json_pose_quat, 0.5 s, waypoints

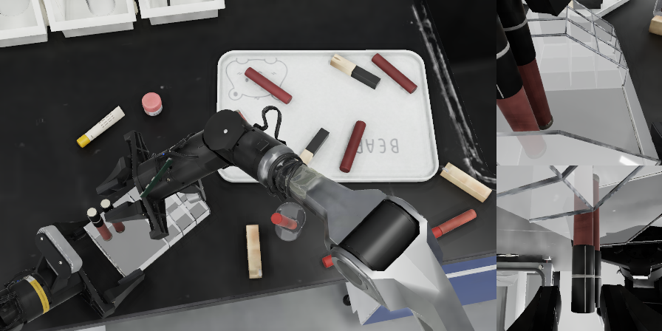R 358 149 113, -9 86 -50, -99 -14 -7, 25. L 312 167 27, 47 -78 -41, -85 -52 1, 93. Camera 0 8 968, 41 -7 -91, -17 -99 0
{"right": {"position": [0.358, 0.149, 0.113], "rotation": [0.349, -0.666, 0.555, 0.356], "gripper": 0.025}, "left": {"position": [0.312, 0.167, 0.027], "rotation": [0.267, 0.735, -0.408, 0.471], "gripper": 0.093}}

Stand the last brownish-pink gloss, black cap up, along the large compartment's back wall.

{"right": {"position": [0.380, 0.106, 0.140], "rotation": [0.367, -0.731, 0.507, 0.271], "gripper": 0.024}, "left": {"rotation": [0.267, 0.735, -0.407, 0.471], "gripper": 0.083}}
